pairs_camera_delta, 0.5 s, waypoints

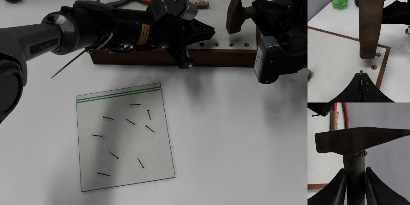R 182 -154 718, -54 -61 58, -5 -66 -75, 21. L 93 -125 751, 85 -3 52, 29 86 -42, 0. Camera 707, -9 -45 -89

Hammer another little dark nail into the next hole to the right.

R: position x=+0 y=+0 z=+0 rotation rx=-0.1 ry=+0.2 rz=-0.1 grip=-21 | L: position x=+7 y=+10 z=+4 rotation rx=-1.2 ry=+1.3 rz=+0.8 grip=-1
